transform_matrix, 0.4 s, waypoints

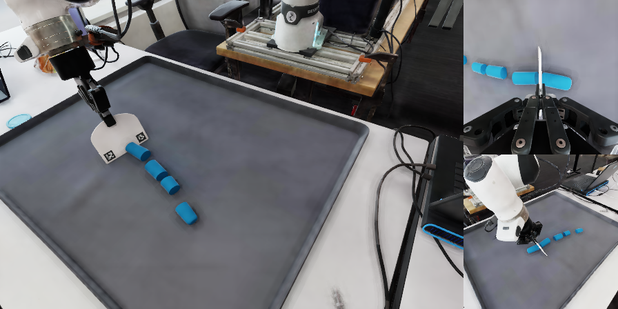R 657 -167 84, 6 36 -93, -16 -92 -37, 3. Camera 878 362 461, -54 -42 -72, -57 82 -6
matrix: 0.986 -0.157 0.058 0.657 -0.168 -0.917 0.361 -0.167 -0.004 -0.366 -0.931 0.084; gripper: 0.003

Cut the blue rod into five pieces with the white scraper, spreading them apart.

matrix: 0.982 -0.188 0.000 0.652 -0.188 -0.982 0.011 -0.125 -0.002 -0.011 -1.000 0.098; gripper: 0.000
